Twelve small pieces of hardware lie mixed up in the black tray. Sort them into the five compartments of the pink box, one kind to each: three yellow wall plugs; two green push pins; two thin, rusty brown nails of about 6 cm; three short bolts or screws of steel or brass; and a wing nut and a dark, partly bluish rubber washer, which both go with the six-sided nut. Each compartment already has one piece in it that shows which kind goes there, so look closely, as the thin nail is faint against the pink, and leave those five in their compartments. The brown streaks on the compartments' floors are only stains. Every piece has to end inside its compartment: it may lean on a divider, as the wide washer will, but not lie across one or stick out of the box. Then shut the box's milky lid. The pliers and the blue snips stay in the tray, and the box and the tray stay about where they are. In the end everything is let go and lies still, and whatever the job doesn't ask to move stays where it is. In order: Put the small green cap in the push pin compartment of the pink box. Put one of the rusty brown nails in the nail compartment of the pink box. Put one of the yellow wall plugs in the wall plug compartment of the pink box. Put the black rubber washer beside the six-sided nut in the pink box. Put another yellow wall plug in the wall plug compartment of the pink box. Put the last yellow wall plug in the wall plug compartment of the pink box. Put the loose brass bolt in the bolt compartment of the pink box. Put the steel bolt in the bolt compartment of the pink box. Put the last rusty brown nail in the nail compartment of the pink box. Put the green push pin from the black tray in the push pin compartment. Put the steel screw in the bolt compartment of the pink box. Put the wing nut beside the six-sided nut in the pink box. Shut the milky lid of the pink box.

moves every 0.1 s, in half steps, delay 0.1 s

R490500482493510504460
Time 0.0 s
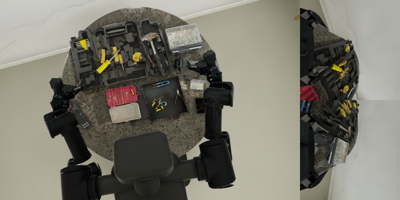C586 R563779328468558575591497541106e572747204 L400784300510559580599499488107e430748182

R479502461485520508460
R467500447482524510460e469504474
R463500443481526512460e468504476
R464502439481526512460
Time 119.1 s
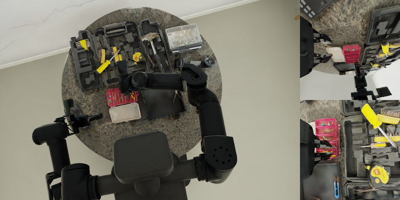C586 R472803284500600500599500517014e549716269 L433799247569568525570429503038e411740169

L516518498491504495500
L518516501491504495500
Re495490506 L514512500491504495500
Re495490506 L508512500493504496500
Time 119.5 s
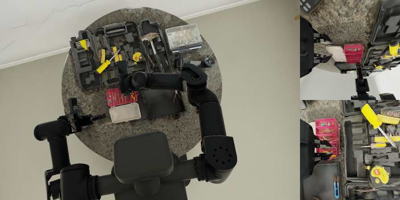C586 R472803284500600499599501517014e549716269 L437802247572566519567426505038e409740172

R503500503 L508510500494504497500
L510510498496502496500
L507510498494502497500
L508508500494502497500e481492512
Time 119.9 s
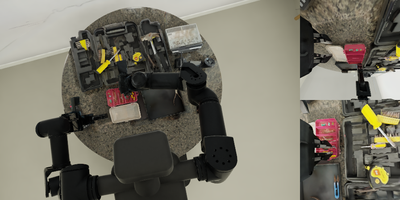C586 R472803284500600500599500517014e549715270 L439804246575565515565424507038e408740175

L501504501e482492508
L492504500
hold
hold
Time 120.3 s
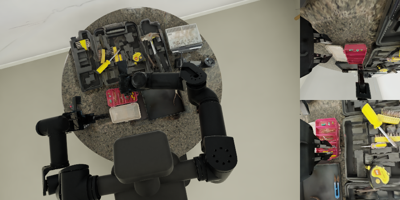C586 R472803284500600500599500517014e548715270 L440805246575564513564424508038e406739176

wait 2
R499512501501498499500 L504514498502502489500
R499524501 L513526498505502477500
R499522499 L517534494502502474500
R501518496 L524530498503500473500
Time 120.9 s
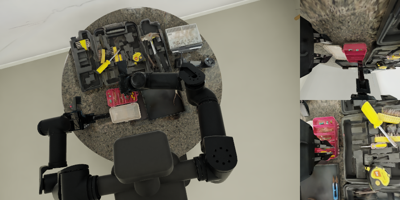C586 R472806284500600501598500517014e547715270 L442808247582555515555416505038e403737177

R500510497499500499486 L524524501502500486500
R500504497499500499486 L524520501e500502511
R500502497500500500494 L526508508e503502508
L520504502
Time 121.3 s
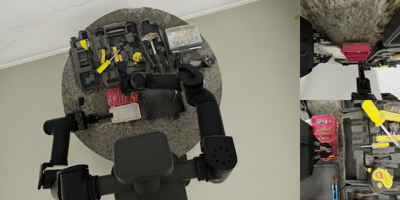C586 R472807284500600500599500517002e546715269 L447812247587547515547412504038e403738180

L513500504500500497500
L516494504
L513484498492496485500
L511476491485490475500
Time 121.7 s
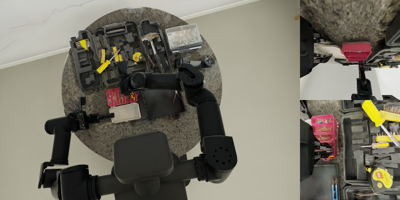C586 R472807284500600500599500517002e546715269 L448811247588546515545411506038e403738181

L505474491478486474500
L505470491472486477500
L507466498470486483500
L509464503467486488500e510506512
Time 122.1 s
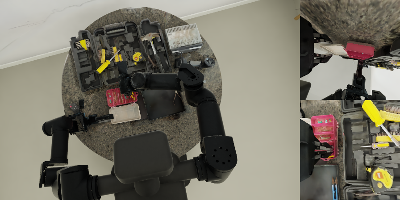C586 R472807284500600500598500517002e546716269 L449806244593534515530408525038e403738183

L509460511469486495506e489494512
L502462513468486502506
L493466516464486510507
L493466519458484513500
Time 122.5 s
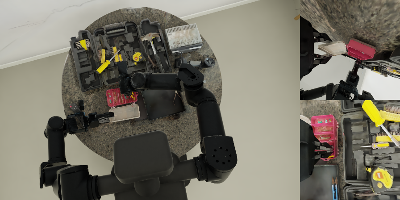C586 R472807284500600500598500517002e546716269 L451799246592535516525414545043e402738184

L494466524454482517500e438452467
L491470522447482521500e429444461
L496476516446482523505e441448464
L506482508448484520505e459462470
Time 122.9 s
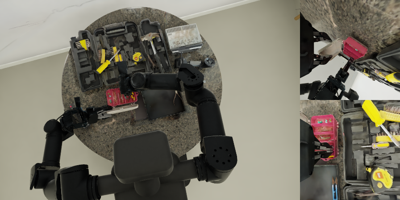C586 R472807284500600500598500517002e546716269 L449793254585549519525430566047e396733180

L512488508467490515506
L508492518478488512500
L504494523482488510505
L504496523482488510500
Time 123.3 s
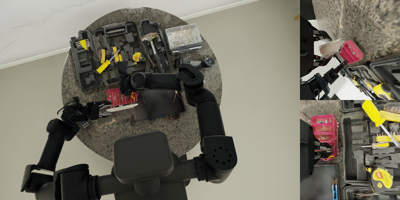C586 R472807284500600500598500517002e546716269 L449792258576563513524453585054e391728177

L502496521485488510500
L505494521486488509500
R501500499499500499514 L506494517489492506500e521518498
R501500499499500499512 L509494514494496503500e524522498
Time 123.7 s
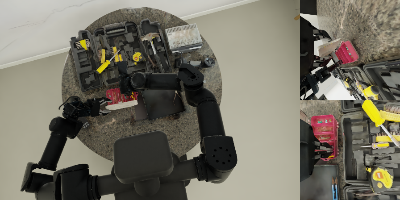C586 R472807284500600500598500517003e546716269 L448792261570570511521464591055e392729177

R500498500500500500509e503508494 L507496513497494500500
R497496503e501508496 L506498508494494500500
R497480500 L506498508493494502500
R499466501 L507498510494496503500
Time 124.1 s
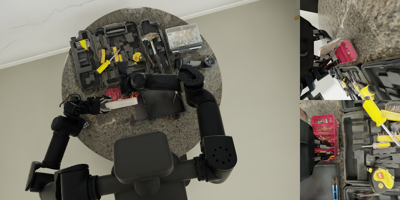C586 R473807283501600500598499517013e547716269 L448792263568572511518469593055e395731177

R517452516 L507498510494496503500e523518502
R538446524 L509498511492494503500e526520502
R536460526 L509496511494494500500
R542468523 L505498510496494502505
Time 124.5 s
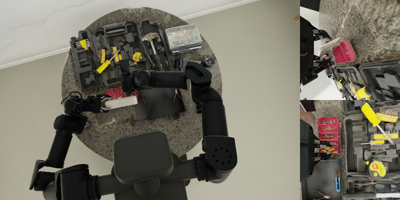C586 R478798285501600499599499517013e555713271 L448793265565575509516475595055e397734178

R556470520 L505500510492492503505
R562470525 L507498510492494503500
R563472524503500500527 L506498511489492506500
R566474521501500501527 L505502513485490508500
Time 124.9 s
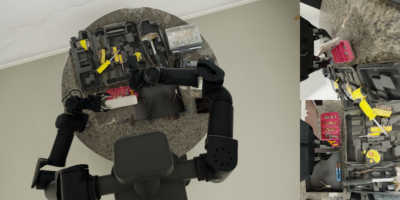C586 R487794287501600499598500518017e564711272 L448794266562578508512481598060e398734179

R554480518500500500518 L509498511489492503500
R540486516e534476505 L507500513487490505500e498500520
R534488513e530476503 L505504513480486509500e495500528
R526490513 L502506513476486513500
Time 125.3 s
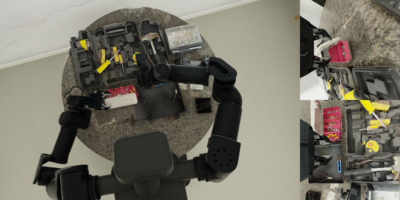C586 R497791289500600498598500518039e573707272 L448795268557582503504493600060e400736183

R510494510 L501510517474484514500
R499496504 L509512522474482514506
R499496504 L509518522474484516506e502496574
R500496506 L511520524472488518506e498488586
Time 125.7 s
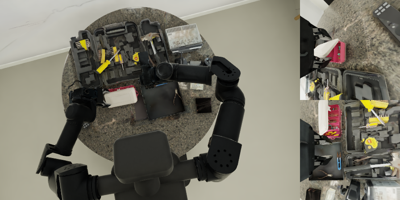C586 R500791290501600499598500517039e575705272 L447799271547588492489515598065e402737194

R500498506e499486507 L496520524472494523500
R500498506e499486507 L502510518485498513500
R500496503 L512502519
L505504518e488482530
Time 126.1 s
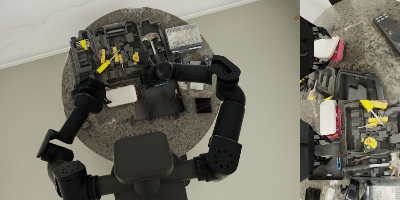C586 R500790291501600499598499518039e575704273 L446802274537591482484526595067e402735206

L506500520e483478533
L492496517
L493498513
L498496511
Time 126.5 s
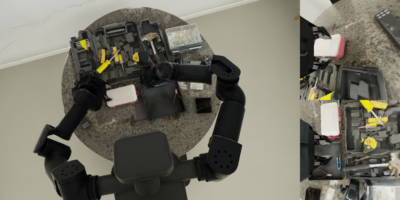C586 R500790291501600499598499518039e574704273 L446802278538591482484526595067e400732211

L502494513e489484520
Re497486506 L505492513e489482523
Re499486507 L495494509
R502500504 L497498503
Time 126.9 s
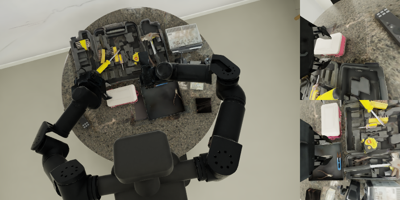C586 R499790290500600499598500518039e574703274 L446801280538591482484526595067e399731213

hold
hold
hold
hold
hold
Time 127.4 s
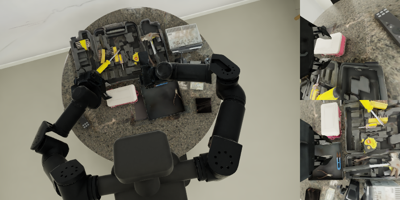C586 R499791291501600499598500518039e574702274 L446801280538591482484526595067e399730213

hold
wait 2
L496476499
L490452499
L476428499
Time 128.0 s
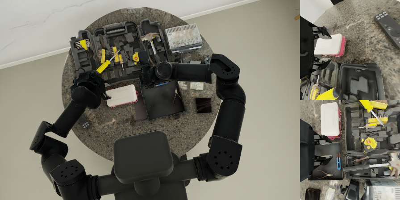C586 R499791291501600499598500518039e574702274 L445798279538591481484527595067e398729213

L460418496
L450424497
L450436497
L472464498e472472495
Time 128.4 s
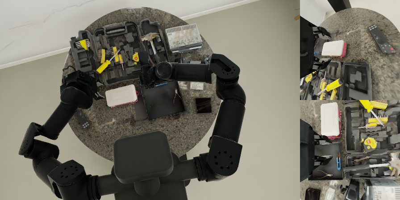C586 R499791291501600499598500518039e574702274 L437784278538590481484527595067e391724211

L492486500e486484500
hold
hold
hold
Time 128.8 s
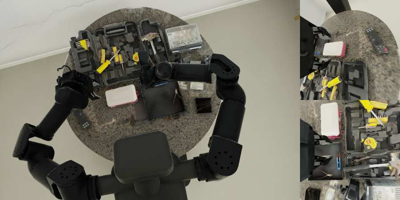C586 R499791291501600499598500518039e574702274 L435781278538591482484526595067e388721210

hold
hold
hold
hold
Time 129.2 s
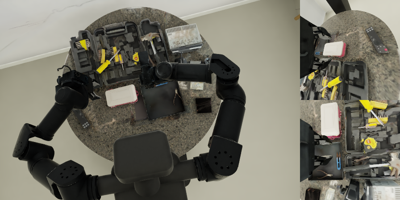C586 R499791291501600499598500518039e574702274 L435781278538591482484526595067e388721210

hold
hold
hold
hold
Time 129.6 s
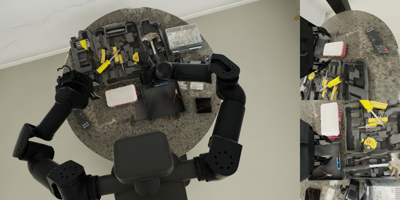C586 R499791291501600499598500518039e574702274 L435781278538591482484526595067e388721210

hold
hold
hold
hold
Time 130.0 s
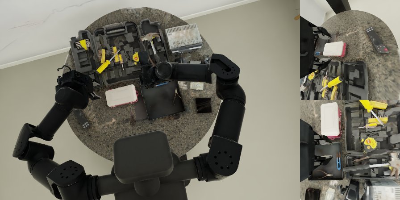C586 R499791291501600499598500518039e574702274 L435781278538591482484526595067e388721210

done
